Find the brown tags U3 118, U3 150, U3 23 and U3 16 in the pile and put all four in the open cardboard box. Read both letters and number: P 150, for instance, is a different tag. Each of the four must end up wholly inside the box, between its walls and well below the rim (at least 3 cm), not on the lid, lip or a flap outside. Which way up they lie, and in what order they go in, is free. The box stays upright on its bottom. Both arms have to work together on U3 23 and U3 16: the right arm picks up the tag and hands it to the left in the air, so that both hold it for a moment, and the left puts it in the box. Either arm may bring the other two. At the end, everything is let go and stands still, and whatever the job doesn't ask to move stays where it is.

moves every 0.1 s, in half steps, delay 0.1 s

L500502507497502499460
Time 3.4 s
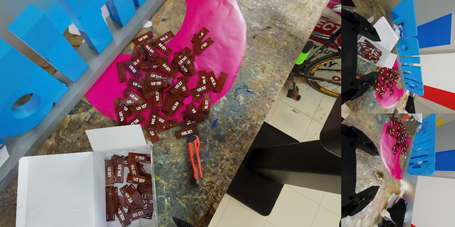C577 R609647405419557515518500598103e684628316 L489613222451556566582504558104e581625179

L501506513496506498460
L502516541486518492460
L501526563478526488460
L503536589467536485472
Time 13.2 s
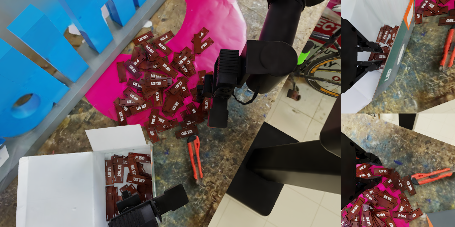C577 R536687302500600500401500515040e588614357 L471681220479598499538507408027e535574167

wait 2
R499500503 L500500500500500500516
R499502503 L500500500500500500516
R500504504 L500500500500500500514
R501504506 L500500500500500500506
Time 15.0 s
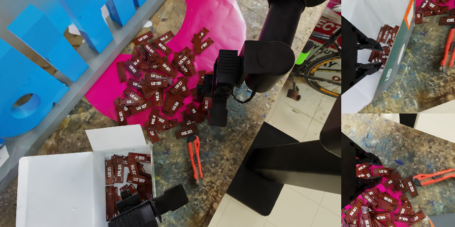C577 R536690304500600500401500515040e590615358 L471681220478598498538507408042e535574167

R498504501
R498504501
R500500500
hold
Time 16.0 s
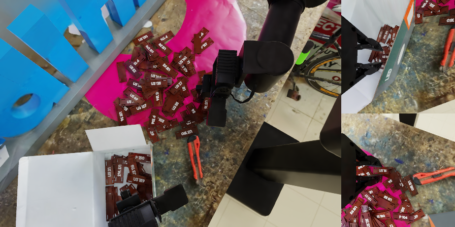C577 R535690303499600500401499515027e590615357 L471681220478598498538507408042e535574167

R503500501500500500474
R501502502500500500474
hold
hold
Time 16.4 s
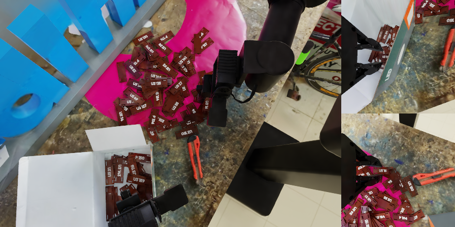C577 R535690303499600500401499515027e590615358 L471681220478598498538507408042e535574167

R501500502
hold
R501498502
R503496501
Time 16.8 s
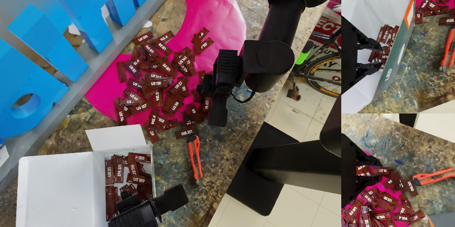C577 R536690303499600500401499515027e590615358 L471681220478598498538507408042e535574167

R513496502
R520496502
R525486503 L500494500
R527478502 L500488500
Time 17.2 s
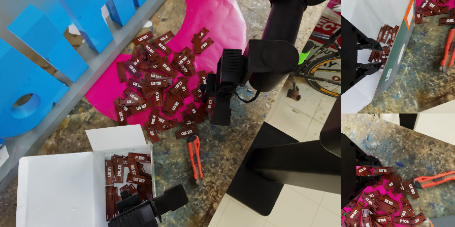C577 R539690304500600500401500515027e591615359 L471681220478598498538507408042e535574166

R511456498502490508490 L504464507503504501500
R499438494503482512490 L510442513507506500500
R473428486501464525490 L523416530514512501491
R455430481499450536490 L536400544519520500491
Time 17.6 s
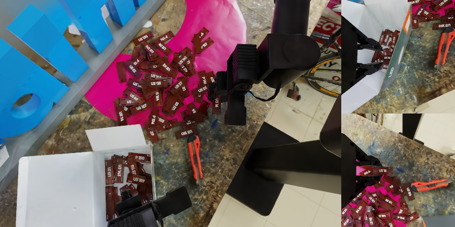C577 R542681303494600500400494505027e591611364 L473672222479598502534509406041e539574164

R449432475495442541490 L546392559523526500493
R447432474491440543490 L550390566525528499500
R447430474487440541490 L556392569527530498500e526480489
R448430476484440538490 L557394570527530498500e516476492
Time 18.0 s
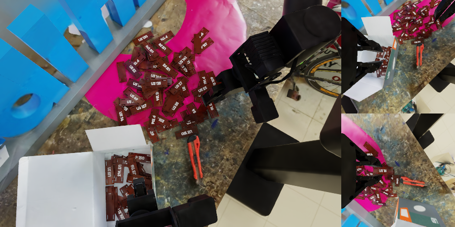C577 R531667295467593483416462460027e598605376 L485647238484595526512528405033e547572160

R442428479478442537490 L571420574524532493500
R443430483474444535490e534466540 L576438582524532493500
R439430486472444531490e508468521 L584456594523534491500
R439432486470444528490 L591468602523536491500
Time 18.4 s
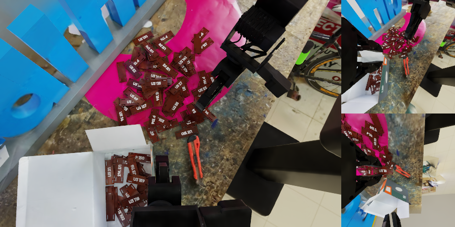C577 R523655288461579452448438441027e603599383 L499635252496591542495542409033e546570160

R441436487471448522490 L587484599521534489500
R447442486473452517490 L584494594519530488500
R459460490481470512490 L565506571512522493500e458494523
R471478499491486505490 L546516552506514494500e466494521
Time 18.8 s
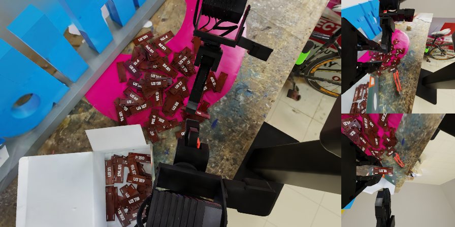C577 R514644284474560424479420444027e595593381 L515631271512583554479555419033e539570164

R487488498498494504490 L527520525501506494500
R492492498 L516514511
R496494498 L505506504
R496494498 L504502502
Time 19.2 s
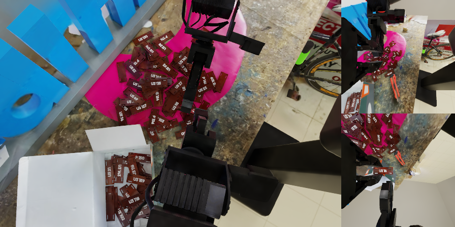C577 R512642284476558422482418445027e591592378 L519634276516582555477557421033e535570166

R497494499 L504502500
R497494499
R499496498
hold
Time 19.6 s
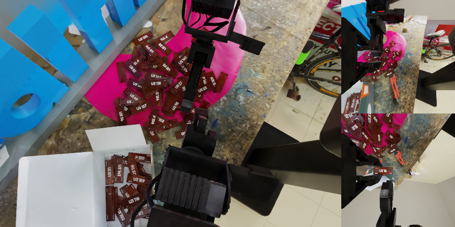C577 R512642284476558422483418445027e591592378 L519634277516582555477557421033e535570166

hold
L501508506
L504514510
L509532523
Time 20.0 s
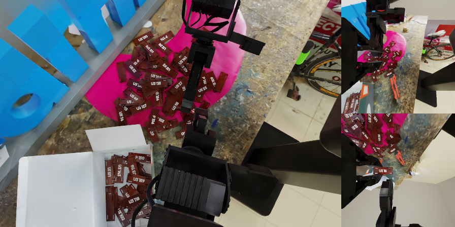C577 R512642284476558422483418445027e591592378 L519635277516582555478557421033e534570167

L513548532
L516540526
L515526517
L507512507500502500467
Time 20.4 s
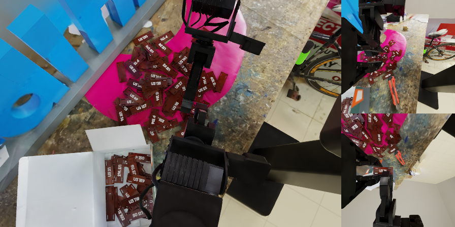C577 R512642284476558422483418445027e591592378 L521643282515582555478557421033e530572170

L505504504500502500467
L501500502500502500478
hold
hold
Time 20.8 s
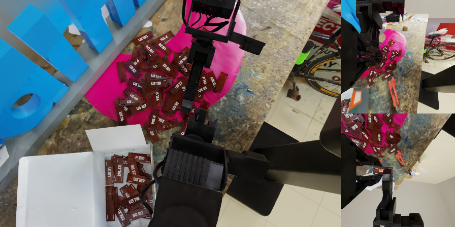C577 R512642284476558422483418445027e591592378 L521643283516582555477557421002e530572170

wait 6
R500498500499500498519
R499498503500500500519
R501496506500500500516
R504494510500498500507
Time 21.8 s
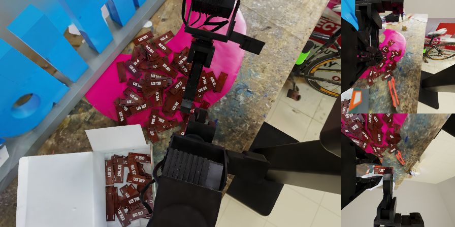C577 R512641284476558422483418445041e591592378 L521643283516582555476557421002e530572170

R509488525503496498500 L497494495
R512484539506496499500 L494488490
R519502550518490498495 L470480467496496500499
R526522550528482497494 L448476445492496502499
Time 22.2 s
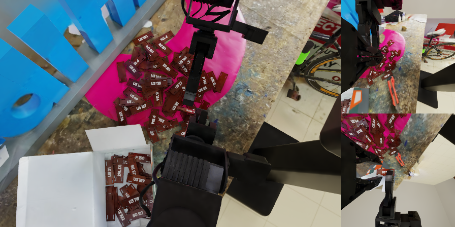C577 R515640291480562424485422439044e590587379 L521641280518583553477556420002e531571170

R527544544540474496500 L414480426487494506499
R529562539548468498500 L395486414482492509499
R529572536551464504500e456482459 L387506412480490510499
R529574536551464506500e462492460 L390522413479490508499
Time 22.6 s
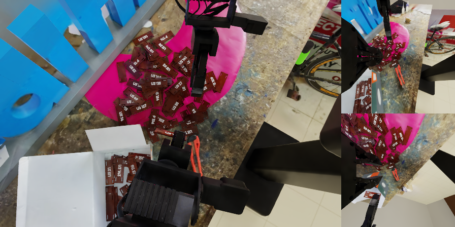C577 R521652301495585447501447415039e584581375 L502640263512590543477545413002e531571169

R532570532548464510500 L399554419478492506499
R533572534550462512500 L407574428477492505499
R532572529544462515500 L425596436476492503499
R533574527541464517500 L433608440476492503499
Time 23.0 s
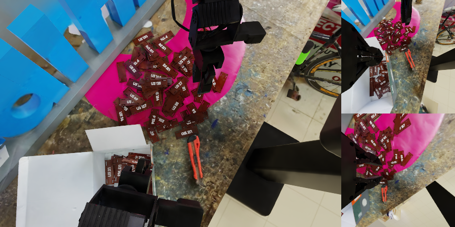C577 R525665308496597475525477406039e580581370 L485651248506595530480530407002e527572173

R527576517530472514500 L457618456479494501499
R522580505520480509500e504556483 L472622470482496502499
R514572501511490503500e506556482 L492606484486498499499e482544528
R513562490 L502586492490498499499e489544521
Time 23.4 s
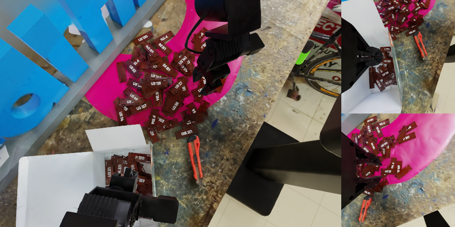C577 R528680313488599495543501410039e579587367 L475673240502599517483517403002e521576179

R505540492 L511562495
R504524495 L511536495
R503512498 L499512498
R504506500 L499504498
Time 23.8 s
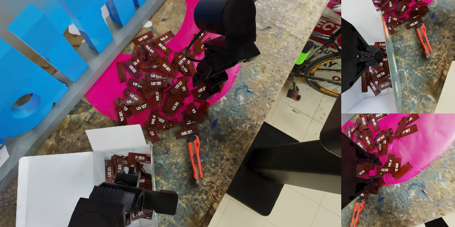C577 R528687311488599495544501410039e579592365 L476684240503599513484514402002e519582182

R503504501
R503504501
R503504501
R504502500
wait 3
R500502500 L499500498500500500531
R499504503 L499500498500500500531
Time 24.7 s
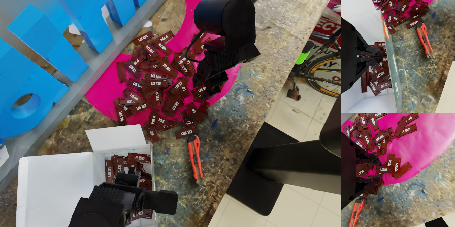C577 R529687311489599495544501410039e579592365 L476684240503599513484514402005e519582182

R498504504 L500500500500500500524
R498504504 L500500500500500500510
R498502504
R498502504
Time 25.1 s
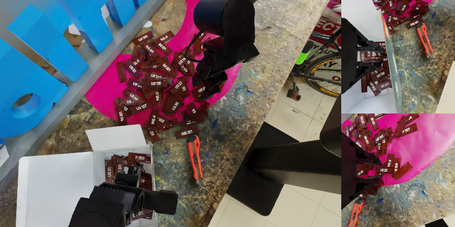C577 R528688312489599495543500410039e579592365 L475684240502599513484514402032e519582182

R498504504
R498504504
R498504504
R497502502
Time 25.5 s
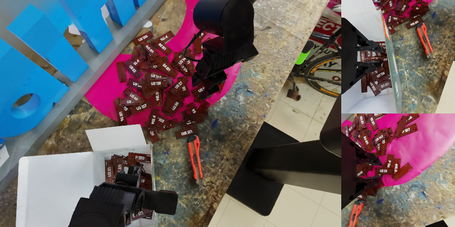C577 R528688313489599495543500410039e579592365 L475684240502599513484514402032e519582182

R498504501
R498504501
R500506500
Re503512498
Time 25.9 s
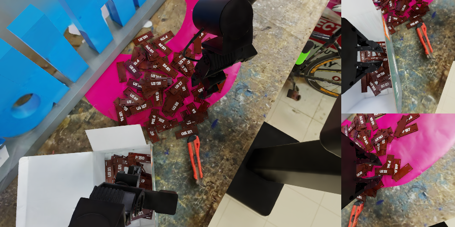C577 R528689313489599495544501410039e579593364 L475684240502599513484514402032e519582182

R500504500
R498502497
R497502499
hold
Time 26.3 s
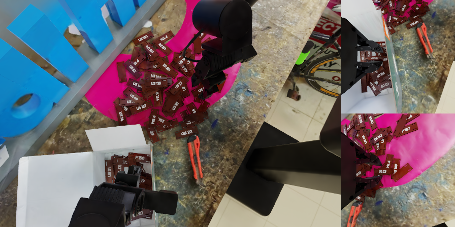C577 R528690313489599495544501410039e580594364 L475684240502599513484514402032e519582182

R497502499
R497504499
R500500500
hold
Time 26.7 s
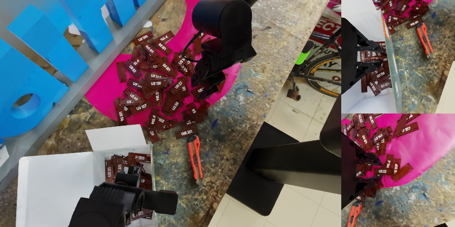C577 R528690313489599495544501410039e580594364 L475684240502599513484514402032e519582182

hold
hold
R500500500500500500461
R500498500500500500461
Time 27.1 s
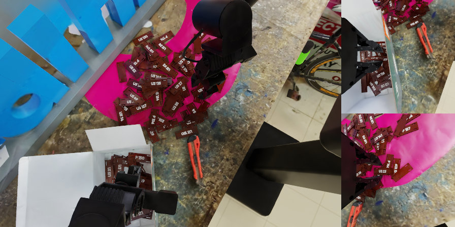C577 R528690312489599495544501410035e580594364 L475684240502599513484514402032e519582182

R499500503500500500470
R499502503500500500474
R499502503500500500474
R499502503502500499474
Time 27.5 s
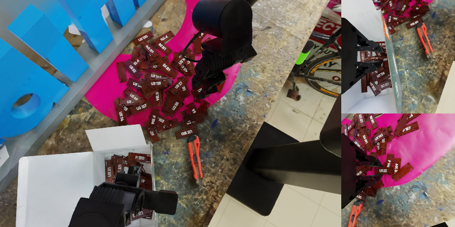C577 R528690312489599494544500410028e580594364 L475684240502599513484514402032e519582182

R499492503 L500494500
R499484503 L500490500
R494454494493506497490 L501464502502500499500
R487428487485512495490 L499440503504502500500
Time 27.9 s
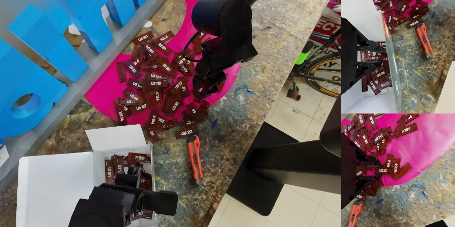C577 R529688312491599494543499410028e579593364 L476682239503599513484514402032e520581181

R469410472470526493490 L501412509510502501500
R461404456457538487490 L508394514514502501500
R452404449446546489490 L526386526518504498500
R450406446444548492490 L540388534521506499500
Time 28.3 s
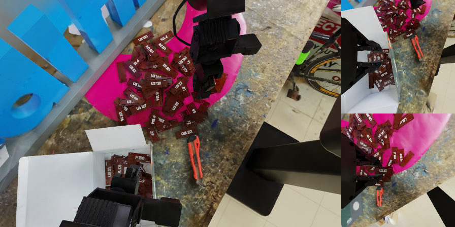C577 R524670303496595469522471407028e581589368 L479664242505598521483521404032e523576177

R455408446441548496490 L555394544522506498500
R459408441437548501490 L562398547521506496500
R466416445442544505490e572568533 L570412553520506497500
R473426448449538508490e570574518 L575422557520506497500
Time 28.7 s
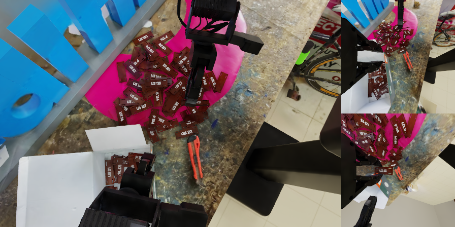C577 R514649290477571434489430429028e591596375 L492641253510592537480539410032e530570170

R485448460464524506490 L588444563521506496500
R495472480482512504490 L594460569521506496500
R495484491492506502490 L595480566517506497500
R499492498 L589490565516506495500e510480494
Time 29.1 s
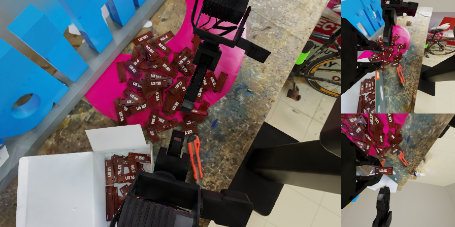C577 R512642284467558426483419444028e599604377 L508632266513586549478551417032e535567166

R498496501 L566504551511506495500e500486500
R497496502 L549522531504504495500
R496496500 L528520518
R497496499 L515512509
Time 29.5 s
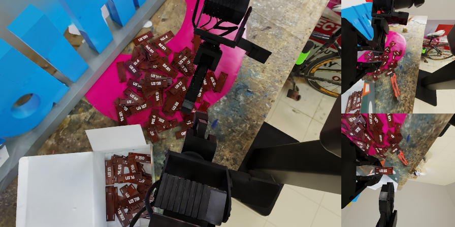C577 R512642284466558426483419445028e599605377 L519633275516582555477557421032e536565166

R497496499 L506506506
L505502504
L504502502
hold
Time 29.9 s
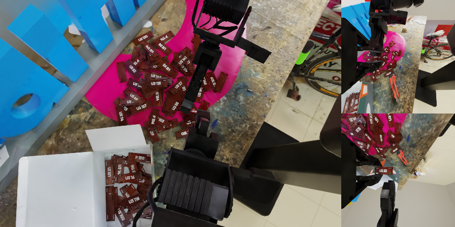C577 R511642284466558426483418445027e599605377 L520634276516582555477557421032e535566166

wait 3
L503508505
L504514510
L509532523
L511546533
L516538526
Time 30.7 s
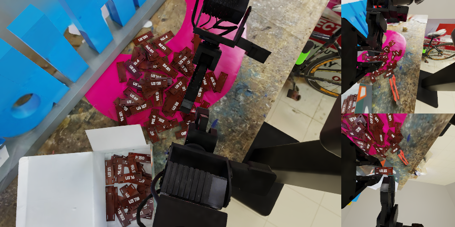C577 R511642284466557426483418445027e599605377 L521639279515582555477557421032e533568168

L512524516
L504512507499500498468
L504504502500500500468
L500500500500500500478
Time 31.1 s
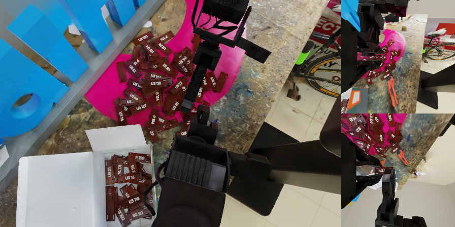C577 R511642284466557426483418445027e599605377 L523643282517582555477558422014e530571170

hold
hold
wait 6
R501500502500500500519
R502498503500500500519
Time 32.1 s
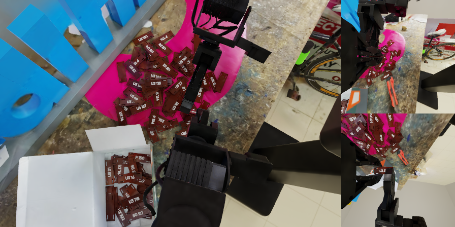C577 R511642284466557425483418445028e599605377 L523643282517582555477557421002e530571170

R504496507500500500516
R505494509500500500507
R513484525 L499494498
R522476540 L496490493
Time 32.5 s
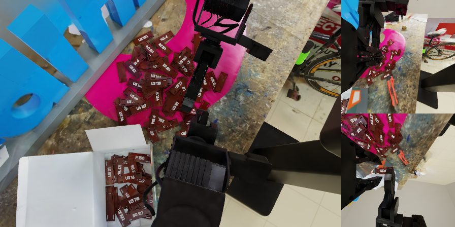C577 R513640286466557425483418445045e602603380 L523643282517582554477557421002e531570169

R537480569503506498540 L479482473497498502499
R551486583505508497540 L462476453494496501499
R565496598507510496540 L434482430489494505499
R576506601507512493532e605492541 L414490414485494507499
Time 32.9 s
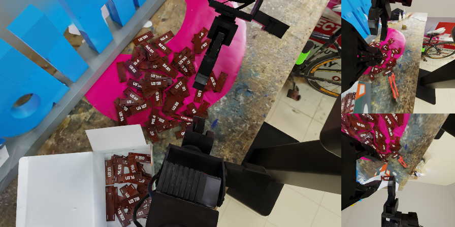C577 R521636300464559428480420444077e612600387 L518641274516584551477554419002e533568168

R581512605507512493520e611492532 L404496409483492506499
R582512602505512492511 L400502406481492507499
R581514605506514491500 L402514410483492506499
R581512605506514491500 L405524415483494506499
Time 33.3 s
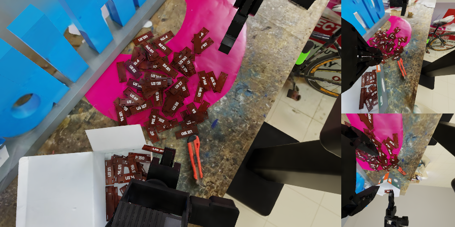C577 R539638324461565435470424442104e636594394 L497642252510592539478540411002e533567168

R582512602506514491500 L417550422482494504499
R580512603506514491500 L425568431482494504499
R568512587505512492500e574464494 L445592445480494503499
R558510575503510493500e557472493 L457604456482494502499
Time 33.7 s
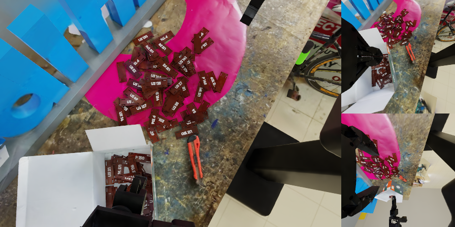C577 R554639344459570442461428442104e653585396 L481655237504597525481525405002e528572172

R537510545501506494500 L478614476484496501499
R520508528502504496500 L490616487484494501499
R510504508 L504600500490498499499
R505504504 L508582502494500499499e492544517
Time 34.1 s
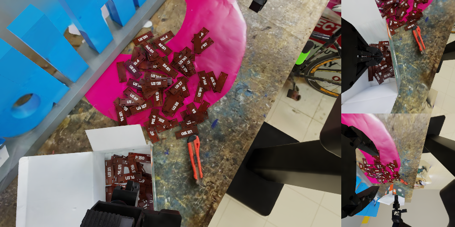C577 R559640350458571443458430443104e659582395 L477677232502599514483515402002e524578176

R503504501 L506548501e499534510
L513532499
L508516498
L502504503
